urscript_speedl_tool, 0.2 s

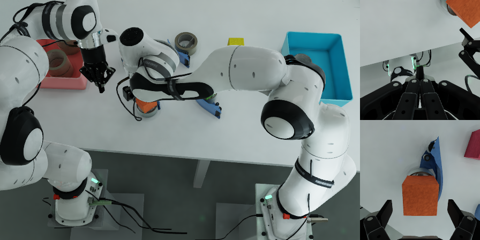R -124 1068 574, 0 100 0, 78 0 62, 88. L -264 993 551, 7 86 -50, 96 -20 -21, 0. Camera 1195, 1 92 40, 100 -1 0

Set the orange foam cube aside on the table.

speedl(in_tool([0.001, 0.001, -0.002, 0.00, 0.00, 0.00]), a=5) # right
rq_move(0) # right
speedl(in_tool([0.000, 0.000, 0.000, 0.00, 0.01, 0.01]), a=5) # left
rq_move(255) # left
